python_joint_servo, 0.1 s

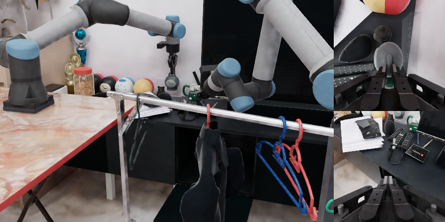R joints -123 -41 123 -222 -107 14, 288 -48 739, 64 45 -62, 57 -82 0, 1. L joints -214 -23 39 -108 -89 -124, 800 221 731, 3 0 -100, 100 -1 3, 8. Camera -1286 -336 1213, 91 26 -32, 27 -96 0
right.servo_j([-2.152, -0.717, 2.148, -3.870, -1.866, 0.240])
right.gripper.move(0.001)
left.servo_j([-3.739, -0.393, 0.678, -1.882, -1.553, -2.161])
left.gripper.move(0.008)

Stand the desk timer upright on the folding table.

right.gripper.move(0.000)
left.servo_j([-3.758, -0.535, 0.830, -1.896, -1.552, -2.179])
left.gripper.move(0.000)
